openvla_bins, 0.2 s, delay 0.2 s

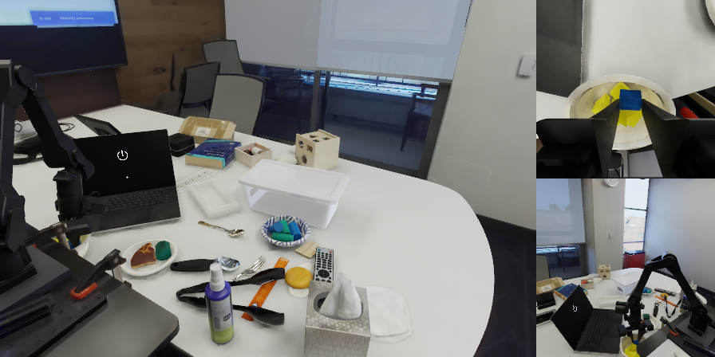R -538 168 901, -13 93 35, 59 36 -72, 28. Camera 616, 0 -89 -45

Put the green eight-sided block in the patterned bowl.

128 128 127 128 129 129 112
